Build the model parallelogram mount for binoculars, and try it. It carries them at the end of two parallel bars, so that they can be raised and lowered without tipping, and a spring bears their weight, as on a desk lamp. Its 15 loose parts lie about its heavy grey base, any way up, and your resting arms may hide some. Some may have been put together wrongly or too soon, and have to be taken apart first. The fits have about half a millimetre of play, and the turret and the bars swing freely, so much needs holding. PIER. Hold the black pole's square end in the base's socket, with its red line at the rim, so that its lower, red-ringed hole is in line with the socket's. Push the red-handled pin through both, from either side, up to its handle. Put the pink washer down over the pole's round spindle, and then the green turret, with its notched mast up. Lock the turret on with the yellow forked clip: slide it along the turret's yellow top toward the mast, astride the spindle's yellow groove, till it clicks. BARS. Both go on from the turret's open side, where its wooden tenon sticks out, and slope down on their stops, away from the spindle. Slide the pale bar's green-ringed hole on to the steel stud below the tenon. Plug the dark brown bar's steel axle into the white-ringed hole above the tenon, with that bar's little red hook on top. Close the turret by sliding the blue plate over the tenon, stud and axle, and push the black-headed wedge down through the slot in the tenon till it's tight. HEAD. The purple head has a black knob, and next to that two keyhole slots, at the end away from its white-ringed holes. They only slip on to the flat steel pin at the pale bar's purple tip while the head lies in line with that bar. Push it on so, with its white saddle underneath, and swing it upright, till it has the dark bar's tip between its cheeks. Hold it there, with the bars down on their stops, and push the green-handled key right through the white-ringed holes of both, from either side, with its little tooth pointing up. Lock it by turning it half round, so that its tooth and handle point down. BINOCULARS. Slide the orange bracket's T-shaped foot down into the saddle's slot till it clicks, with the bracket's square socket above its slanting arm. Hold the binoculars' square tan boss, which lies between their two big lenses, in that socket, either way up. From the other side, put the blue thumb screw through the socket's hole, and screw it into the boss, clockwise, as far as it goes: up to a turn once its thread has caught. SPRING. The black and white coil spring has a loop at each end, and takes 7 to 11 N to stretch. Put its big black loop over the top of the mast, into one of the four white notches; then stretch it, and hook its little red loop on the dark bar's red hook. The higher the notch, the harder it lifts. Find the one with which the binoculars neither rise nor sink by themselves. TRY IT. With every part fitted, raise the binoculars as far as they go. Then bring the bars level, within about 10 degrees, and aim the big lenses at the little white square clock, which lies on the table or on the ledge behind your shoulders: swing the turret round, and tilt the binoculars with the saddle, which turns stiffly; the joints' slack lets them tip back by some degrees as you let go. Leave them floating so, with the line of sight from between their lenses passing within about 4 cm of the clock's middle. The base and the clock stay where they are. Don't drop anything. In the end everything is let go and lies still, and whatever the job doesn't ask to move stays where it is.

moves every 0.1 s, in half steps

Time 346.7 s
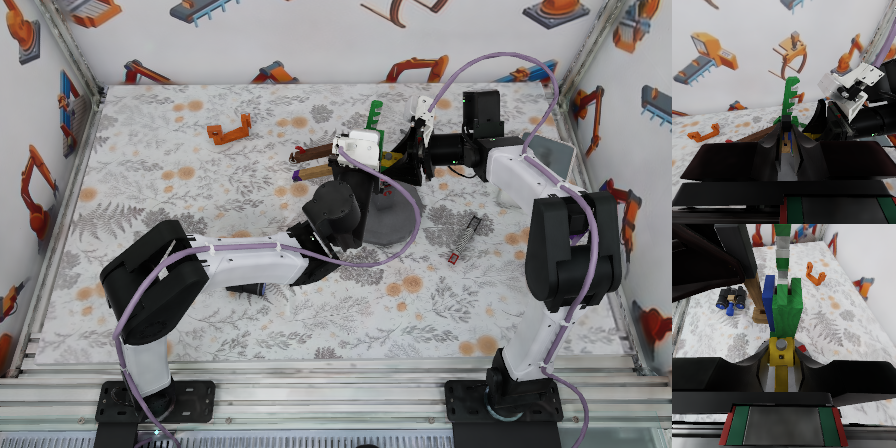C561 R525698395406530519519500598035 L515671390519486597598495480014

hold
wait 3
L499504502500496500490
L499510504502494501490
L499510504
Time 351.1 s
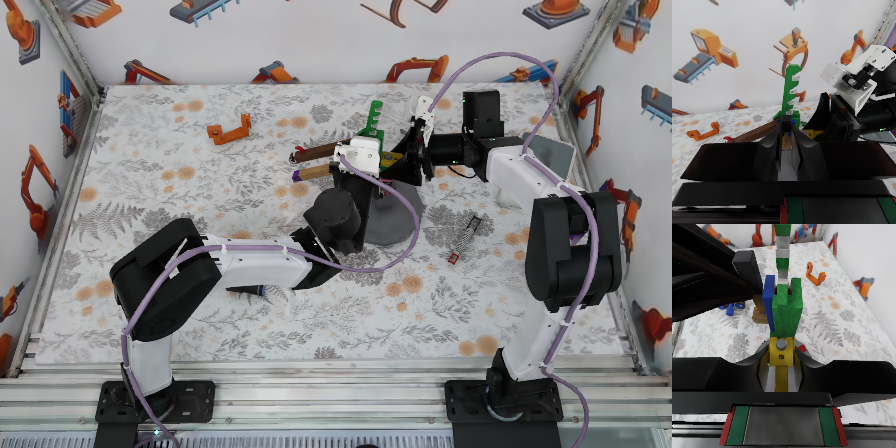C561 R525698395406530519519500598035 L515676390518485597598496481014

L499522504497500500490
L499522504
L499520504
L499524504
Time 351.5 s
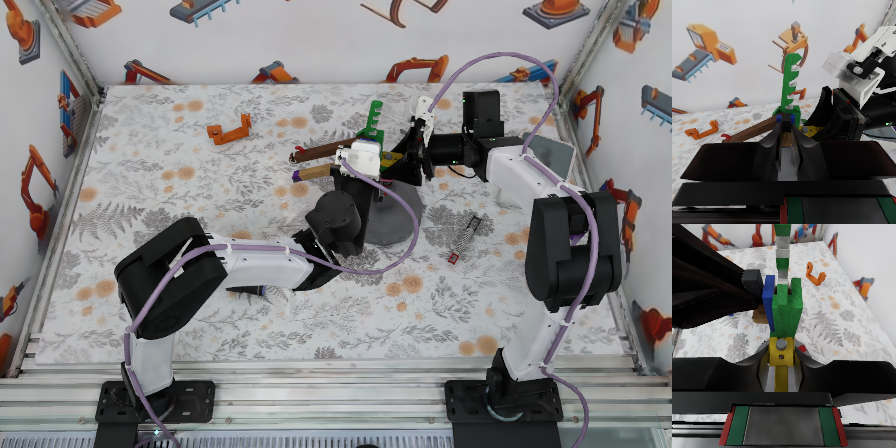C561 R525698395406530519519500598035 L515679390519486597598497481014

L498518503
L498516503498500499490
L498518503496498502490
L498522503
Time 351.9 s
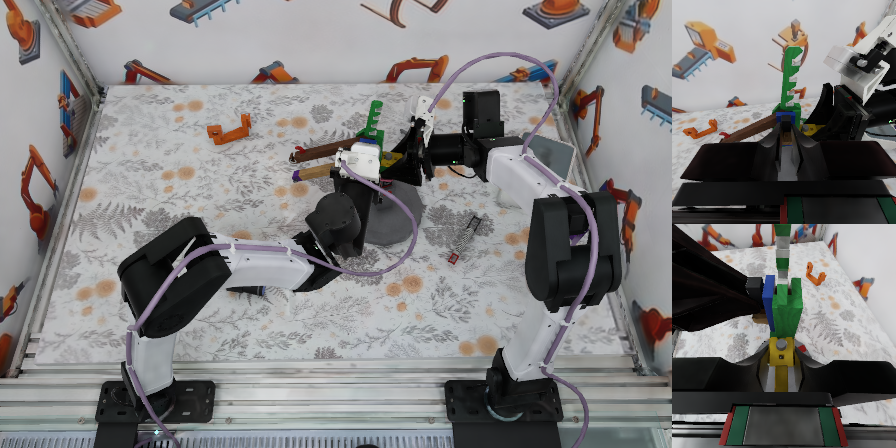C561 R525698395406530519519500598035 L516680390519486597598497481014

L498528503495498504490
L498528503495498504490
L498526503495498504490
L498526503494498505490
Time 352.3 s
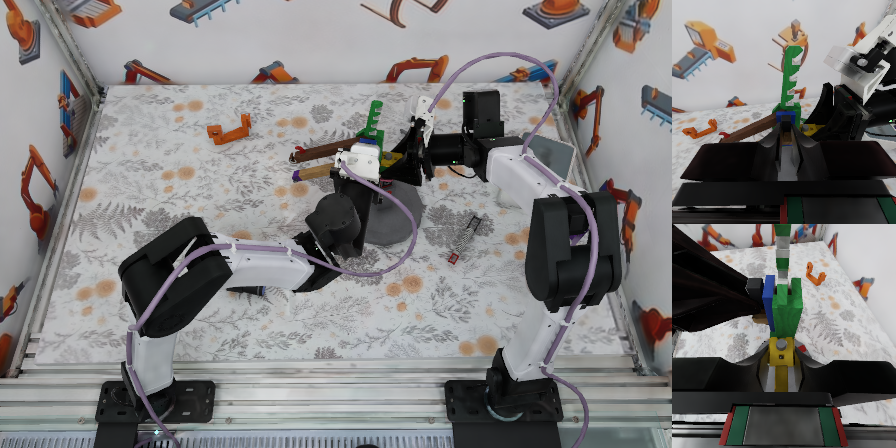C561 R525698395406530519519500598035 L516680390519486597598496481014

L498526503494498505490
L498526503494498505490
L498526503495498507490
L498524503495498507490
L498524503495498507490
L498522503495498507490
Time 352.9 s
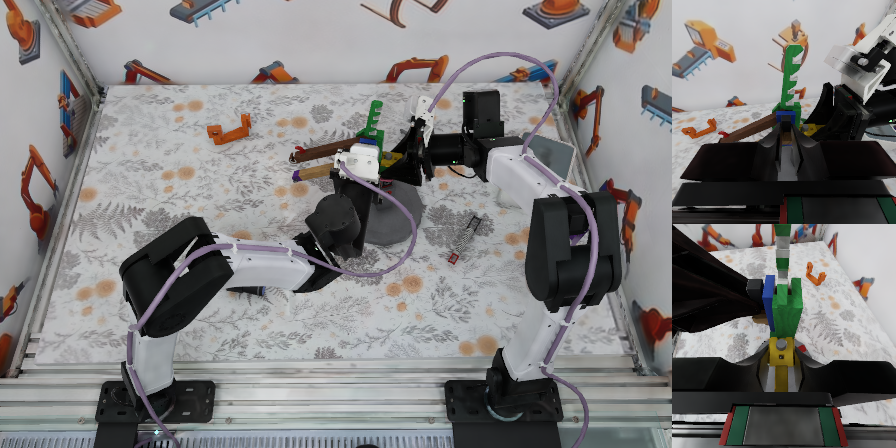C561 R525698395406530519519500598035 L515680390519485597598496481014

L498522503495498507490
L498522503495498507490
L498522503495498507490
L498522503495498507490
L498522503495498507490
L498522503495498507490
L498522503495498507490
L498522503495498507490
L498522503495498507490
L499512502498500503490
L500502500500500500490
L500502500499500502514
L499502502499500502514
L499504502499500502512
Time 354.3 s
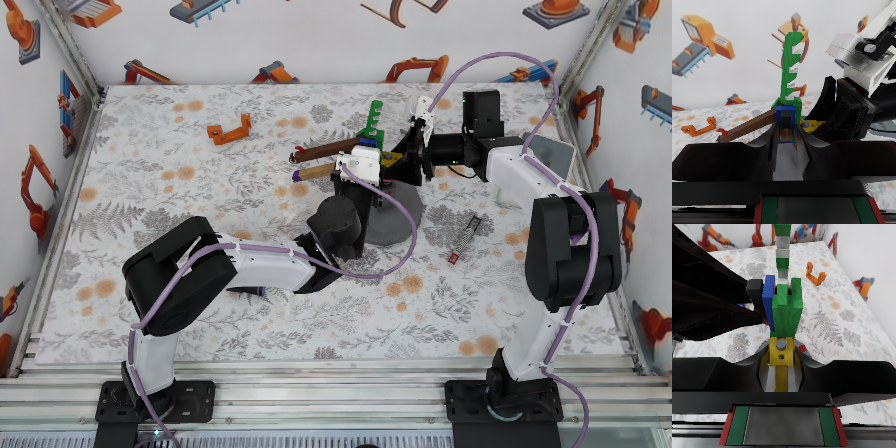C561 R525698395406530519519500598035 L516684390519488597598498481026

L500486500
L498466499506500492500
L498460499507500490500
L497462491507500490500
L495464482507500490500
L494466474507500490500
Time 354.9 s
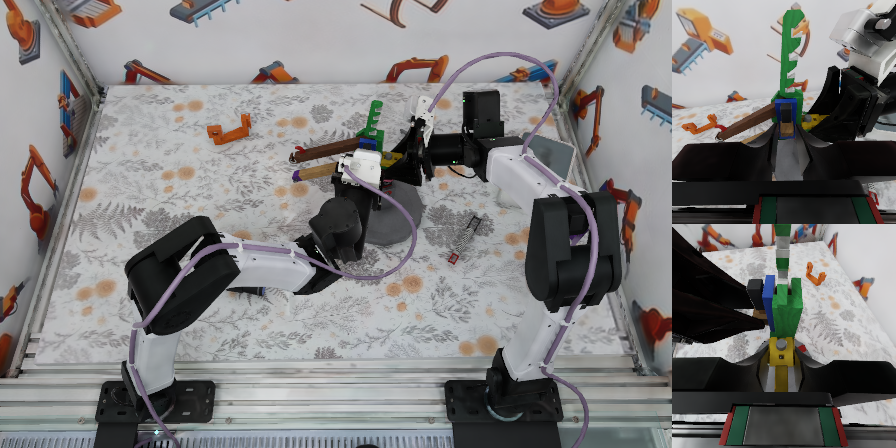C561 R525698395406530519519500598035 L515687390519490598598500481027

L490466469507498490500
L490460462508498489500
L490452459509498487500
L485448462509498487500
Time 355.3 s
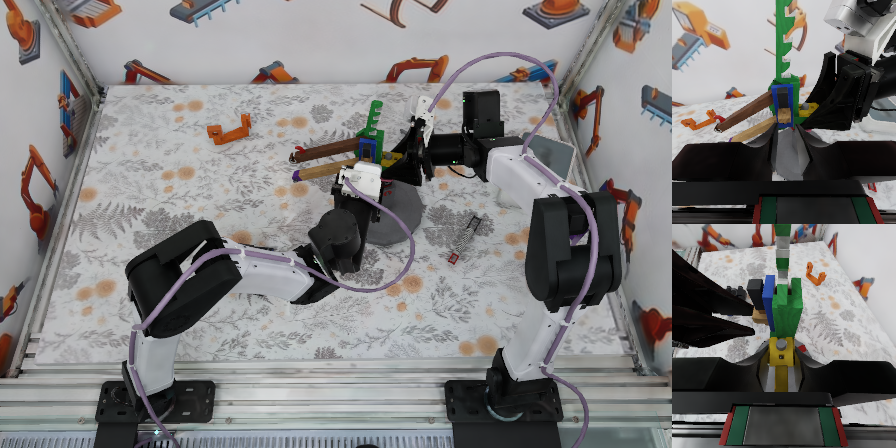C561 R525698395406530519519500598035 L516690387521491597598501479027

L483444469509496487500
L483444471509494487500
L485446472509494487500
L485450472510496490500
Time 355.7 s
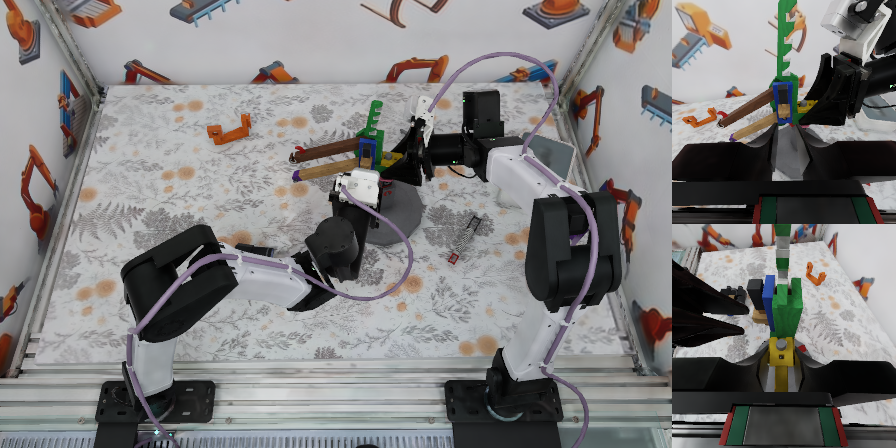C561 R525698395406530519519500598035 L515689383521491597598499479027

L484452474510496490500
L485450480510496490500
L489448485510496490500
L488448489509496491500
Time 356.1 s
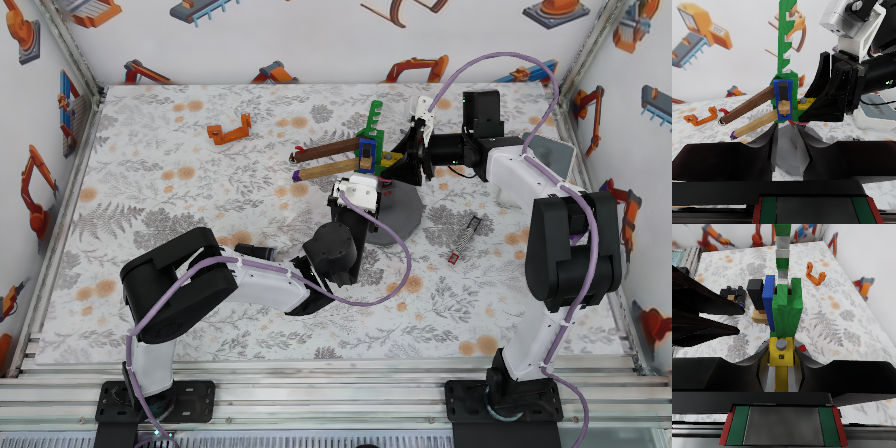C561 R525698395406530519519500598035 L514689381521490597598499479027

L488448489509496491500
L488450489509496491500
L488450489509496491500
L491456491506496492500
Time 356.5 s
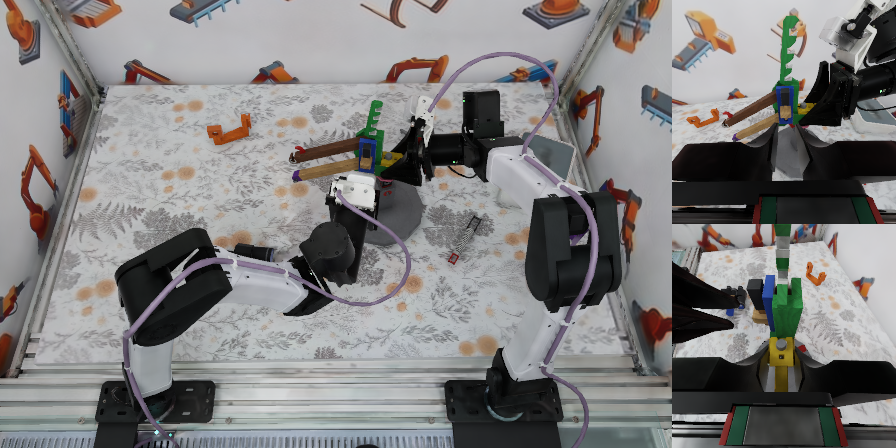C561 R525698395406530519519500598035 L514685380520487597598497480027

L495474494503498495500
L497492498
hold
L503506500
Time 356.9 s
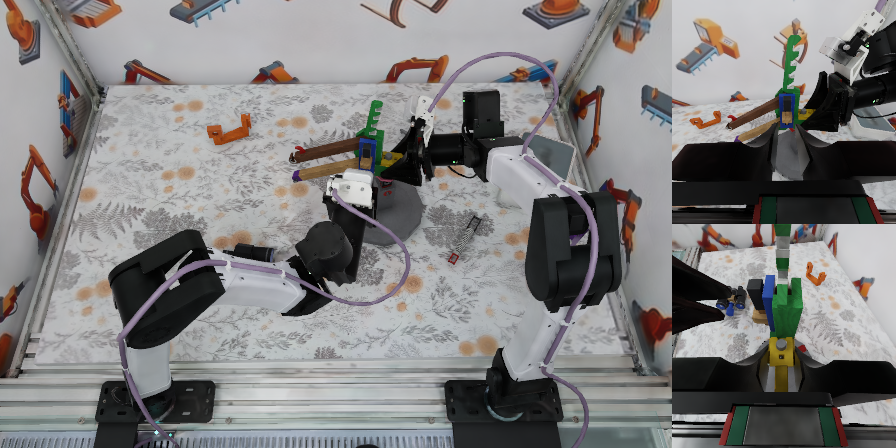C561 R525698395406530519519500598035 L513682380518485597598495481027

L503506500
L503506500
L502504501
L502504501
L502504501
L502506501
L500504500
L500504500
R501500498500488500490 L500504500
R501500498500478500490 L500504500
R500500497500468500490 L500504500
R501500496502464501490 L500504500
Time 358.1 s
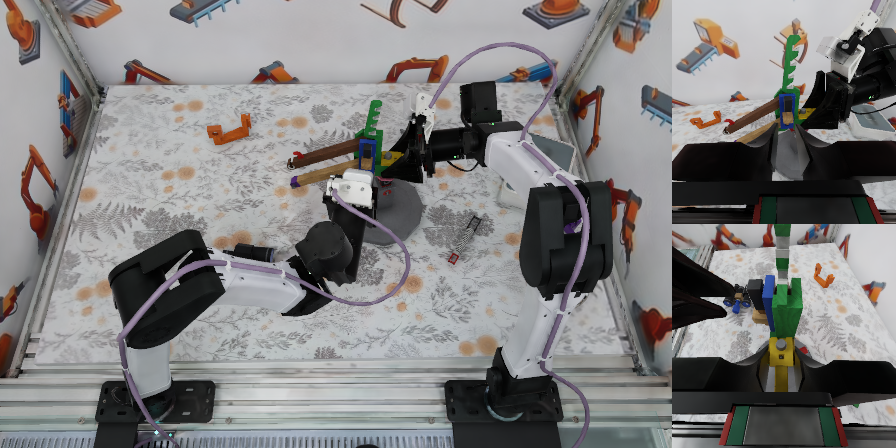C561 R524698395405530508509501600035 L513682380518485597598495481027

R502500494502474501490 L500504500
R504500491502484501490 L500504500
R505500489503492500490
R505500489
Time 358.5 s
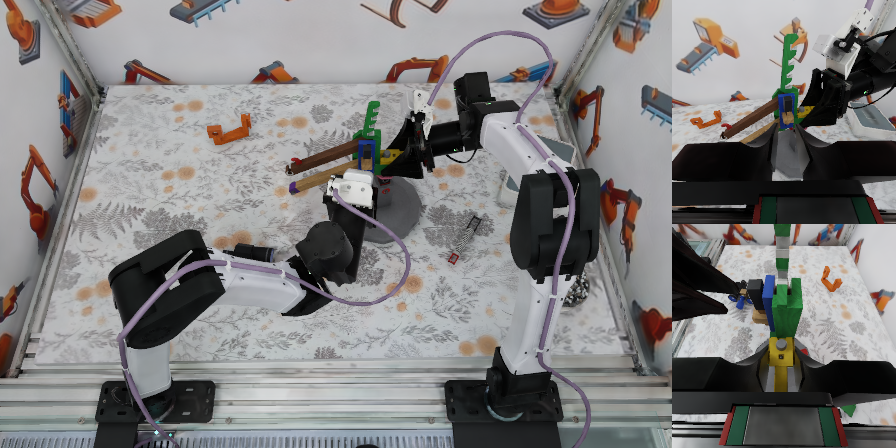C561 R524698396405530501500499600035 L513683380518486597598496481027

R505500489499498502514
R505500489499498502514
R504500488496498502513
R502498487493498503500
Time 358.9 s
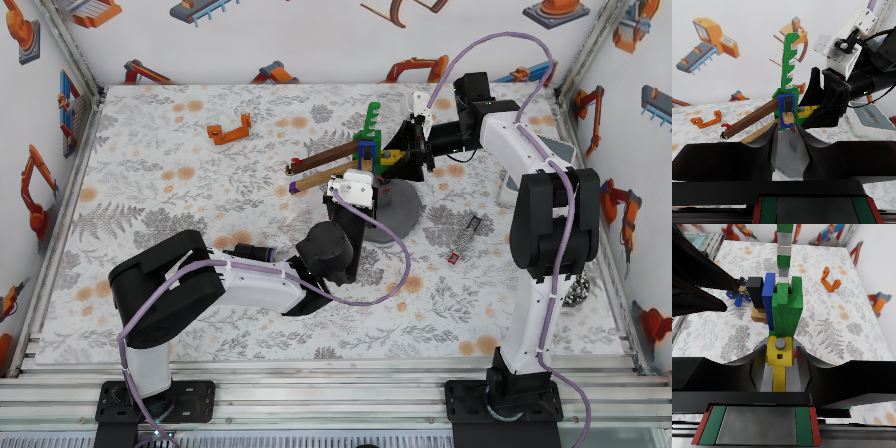C561 R524699396405531501499496600047 L513683380518486597598496481027

R501496488492500504500
R501496488491500503500
R500498490491500503500
R510494490492500504500
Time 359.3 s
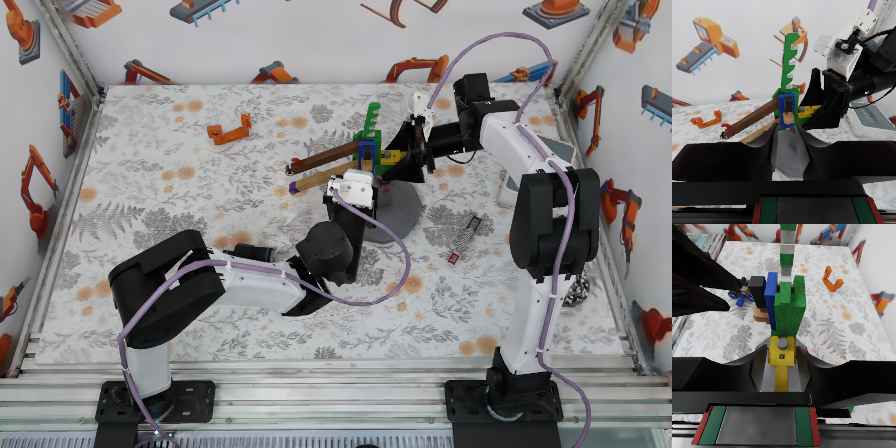C561 R524699395405531500499497600047 L513683380518486597598496481027

R518490495
R525488496
R527486499
R528482498
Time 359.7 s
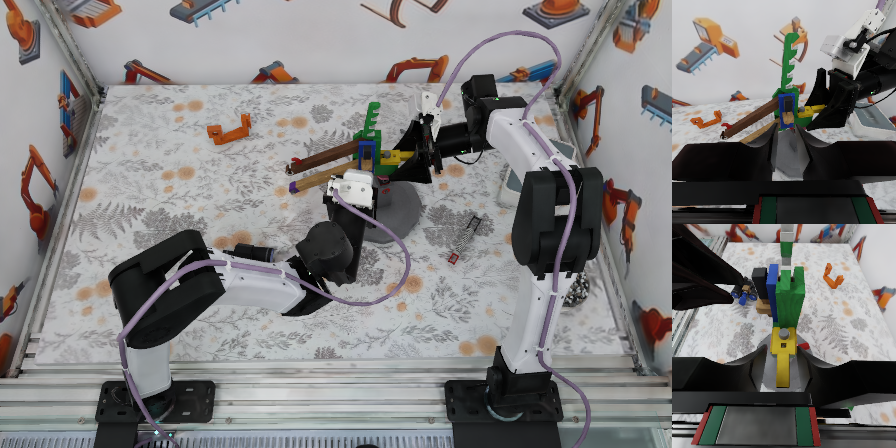C561 R527699395405531500500500600047 L513683380518486597598496481027

R526480498
R524480497
R519480497
R517480497
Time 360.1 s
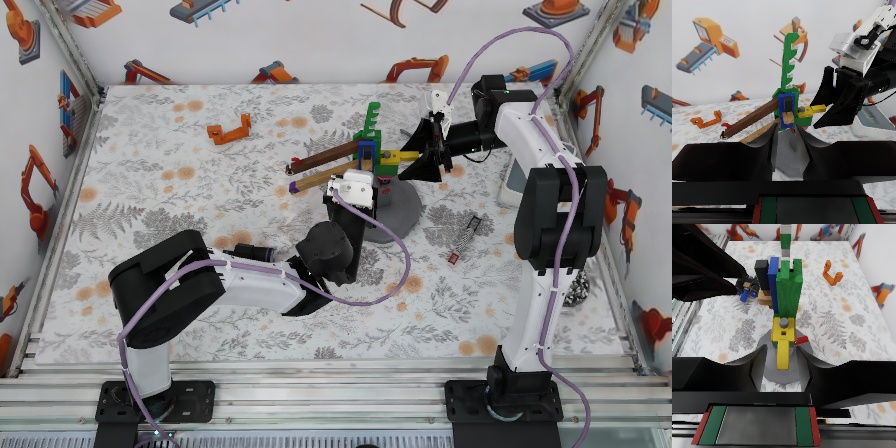C561 R532698395405531499500500600047 L513683380518486597598496481027

R514480498
R516480499
R513480499
R508482499
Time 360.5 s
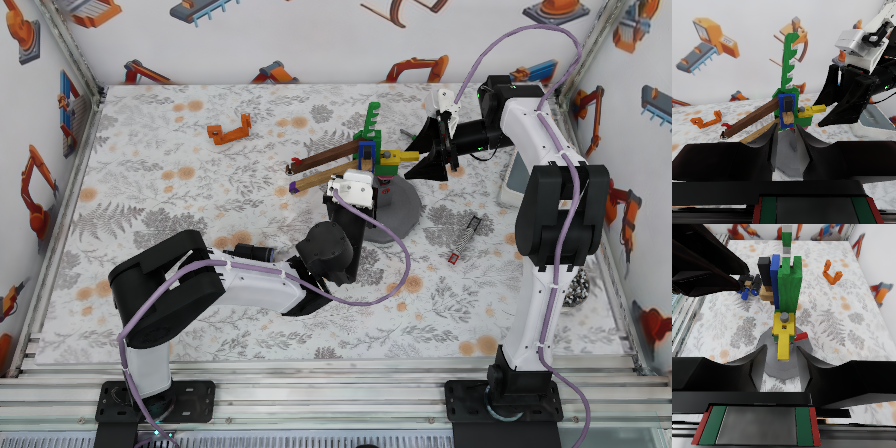C561 R535697395405531499499500600047 L513683380518486597598496481027

R503484500
R498484499
R499484502
R498484503
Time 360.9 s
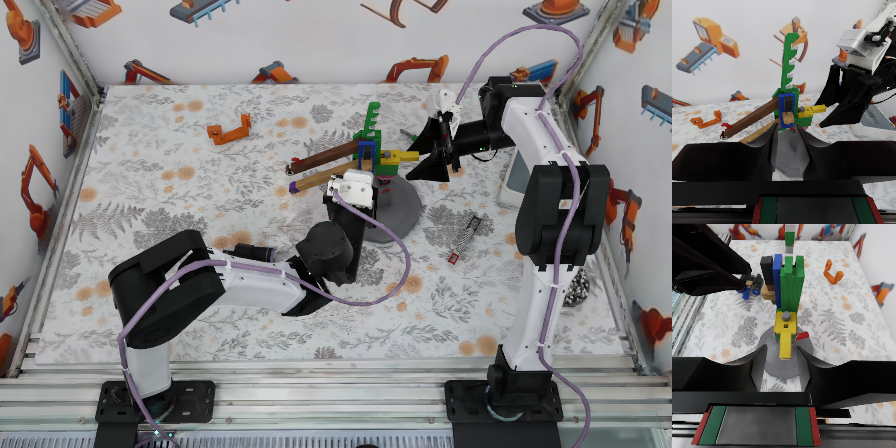C561 R535697394405531499499500600047 L513683380518486597598496481027

R498484503
R498486503
R499490502
R500494503
